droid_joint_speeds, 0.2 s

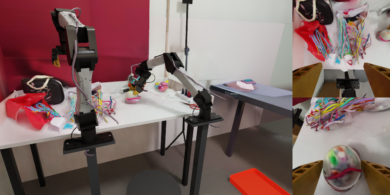R joints 19 145 126 -66 -45 -64, 437 -27 68, -18 70 -69, 97 2 -23, 86. L joints 12 76 97 -83 6 12, 274 355 315, 47 1 -88, -1 -100 -1, 94. Camera -696 323 452, 87 -35 -33, -37 -93 1

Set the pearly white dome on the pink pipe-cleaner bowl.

[0.00, 0.00, 0.05, -0.06, 0.00, 0.00, 0.14, 0.00, 0.00, 0.00, 0.00, 0.00, 0.00, 0.00]
